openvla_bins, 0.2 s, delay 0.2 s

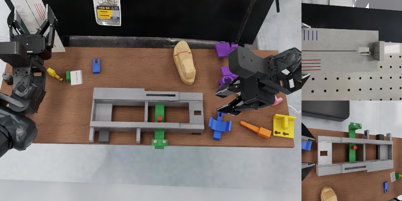R 176 3 793, -58 33 75, 3 -91 42, 36. L -288 -222 807, -3 -98 18, 100 -3 -1, 70. Camera 936, 0 -42 -91

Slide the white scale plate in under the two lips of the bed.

128 128 128 128 128 128 87 128 135 125 128 128 128 69
